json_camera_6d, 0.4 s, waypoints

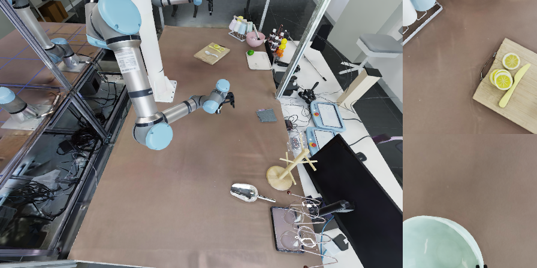R 101 -170 1239, -6 32 95, 16 94 -31, 3. L 99 -1186 1690, 15 59 80, -14 81 -57, 87. Camera 1005, 1 -57 -82
{"right": {"position": [0.101, -0.170, 1.239], "rotation": [0.985, -0.136, 0.110, 0.164, 0.937, -0.307], "gripper": 0.003}, "left": {"position": [0.099, -1.186, 1.690], "rotation": [0.978, 0.028, -0.208, -0.144, 0.809, -0.569], "gripper": 0.087}}

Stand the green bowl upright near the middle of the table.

{"right": {"position": [0.107, -0.317, 1.332], "rotation": [0.985, -0.135, 0.109, 0.162, 0.939, -0.302], "gripper": 0.000}, "left": {"position": [0.099, -1.186, 1.690], "rotation": [0.978, 0.028, -0.208, -0.144, 0.809, -0.569], "gripper": 0.087}}
